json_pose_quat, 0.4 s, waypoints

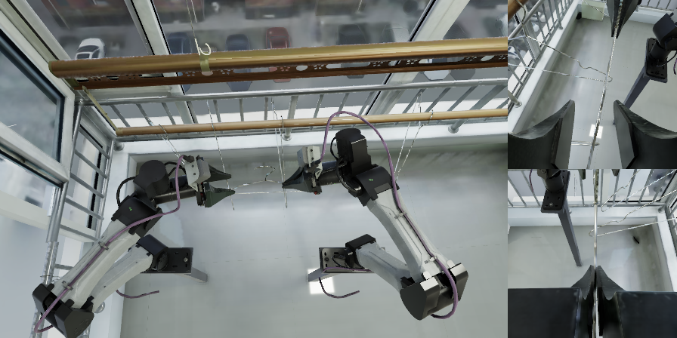R 166 -83 249, -5 96 -27, 100 5 -2, 2. L 165 70 260, 26 -96 -14, -96 -27 5, 42. Camera -119 -6 1031, 39 1 -92, 0 -100 -1
{"right": {"position": [0.166, -0.083, 0.249], "rotation": [0.442, -0.554, -0.573, -0.413], "gripper": 0.002}, "left": {"position": [0.165, 0.070, 0.260], "rotation": [0.411, 0.610, -0.443, 0.513], "gripper": 0.042}}

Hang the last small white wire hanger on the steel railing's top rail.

{"right": {"gripper": 0.000}, "left": {"position": [0.162, 0.052, 0.256], "rotation": [0.459, 0.547, -0.513, 0.475], "gripper": 0.043}}
